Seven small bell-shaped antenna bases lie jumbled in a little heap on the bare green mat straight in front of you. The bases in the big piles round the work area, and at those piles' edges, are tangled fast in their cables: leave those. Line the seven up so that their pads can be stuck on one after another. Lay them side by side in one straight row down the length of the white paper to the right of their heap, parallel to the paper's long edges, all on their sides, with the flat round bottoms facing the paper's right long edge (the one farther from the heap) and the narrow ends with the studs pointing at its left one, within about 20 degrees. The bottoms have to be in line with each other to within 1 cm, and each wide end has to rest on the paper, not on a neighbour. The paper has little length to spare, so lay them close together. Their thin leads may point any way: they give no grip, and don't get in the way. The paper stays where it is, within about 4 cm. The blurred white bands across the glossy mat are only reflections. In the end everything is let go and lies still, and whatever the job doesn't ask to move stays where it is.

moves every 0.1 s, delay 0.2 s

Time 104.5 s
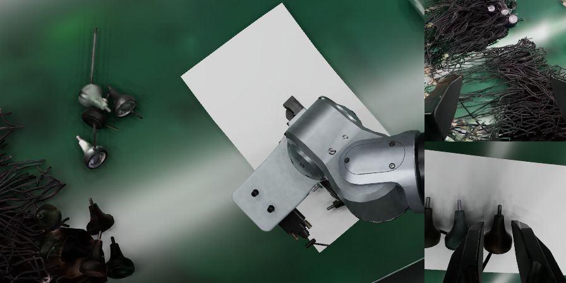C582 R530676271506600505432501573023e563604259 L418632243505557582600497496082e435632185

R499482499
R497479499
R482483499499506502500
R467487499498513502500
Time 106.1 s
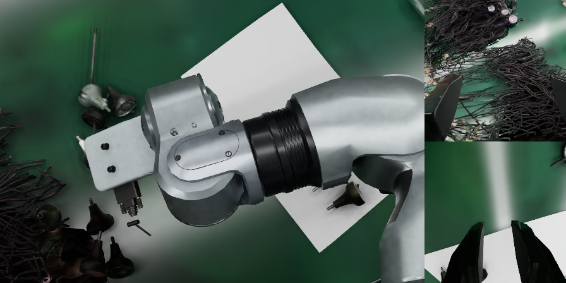C582 R498666272501600501477499597023e533612267 L418632243505557582600497496082e435632185

R467498489494525504500
R470497495497525504500
R472496497499524505500
R481495498499516504500
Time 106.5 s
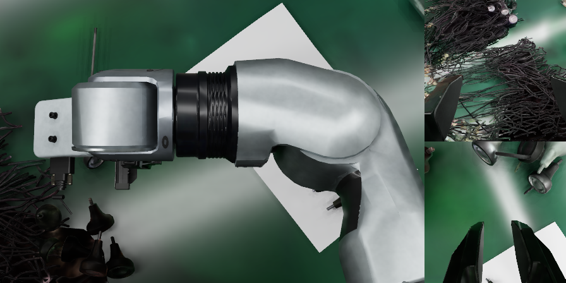C582 R487666272499600502507498600023e522607266 L418632243505557582600497496082e435632185

R483495498499515504500
R483496499500516503500
R484497496498514503500e491498496
R486496497499514504500e494498498
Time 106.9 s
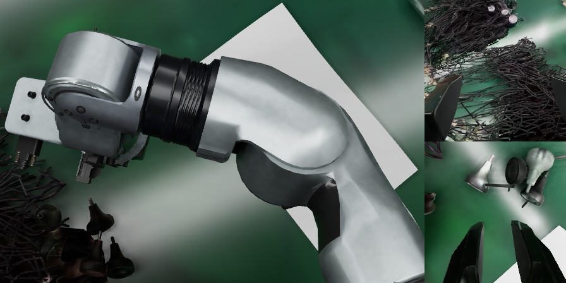C582 R481665272496600504529497596023e517608264 L418632243505557582600497496082e435632185

R486496498500513504500
R486497496499513503500
R488497496499509503500
R490497497500511503500
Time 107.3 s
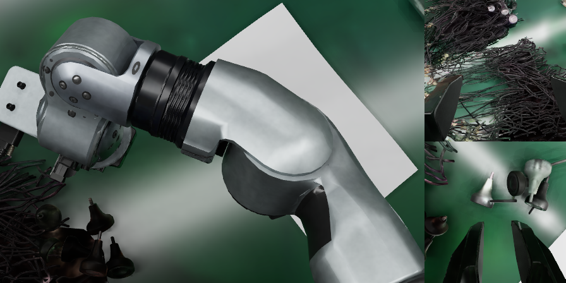C582 R478666272494600505545498589023e514610262 L418632243505557582600497496082e435632185

R488496496500514504500
R488495496499514504500
R490493501501516504500
R491494501502519504500
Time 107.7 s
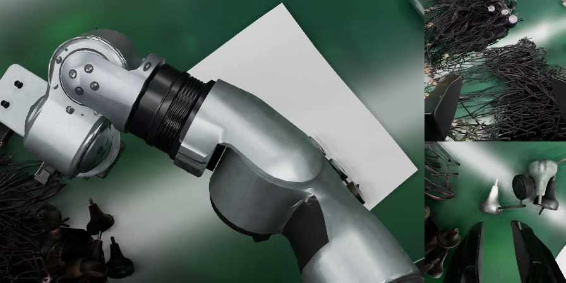C582 R475666271494600507558498581023e513615259 L418632243505557582600497496082e435632185

R492495499501514504500
R493492502502506503500
R494492501502500503500
R494494498501499503500
